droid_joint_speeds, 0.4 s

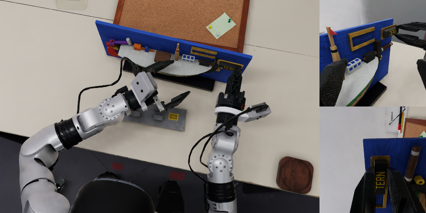R joints -23 -19 6 -14 105 -17 -25, 404 -176 179, 100 -4 -1, -1 1 -100, 15. L joints -48 37 -48 -4 -53 4 1, 363 -41 178, 63 -78 -1, -78 -63 0, 81. Camera 82 -54 940, 26 5 -96, 20 -98 0

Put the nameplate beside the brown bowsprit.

[-0.10, 0.21, -0.20, 0.18, -0.18, 0.23, 0.00, 1.00, 0.00, 0.00, 0.00, 0.00, 0.00, 0.00, 0.00, 0.00]
